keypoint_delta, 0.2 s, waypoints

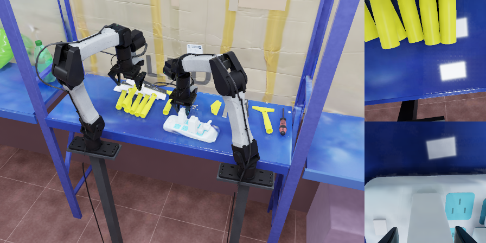R 0 907 1131, -1 100 3, 93 2 -37, 41. L -225 799 1176, 2 100 8, 92 1 -39, 98. Camera 979, 0 65 76, 100 0 0

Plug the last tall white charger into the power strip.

R513447497496500502504500498 L501500500503501498495501502
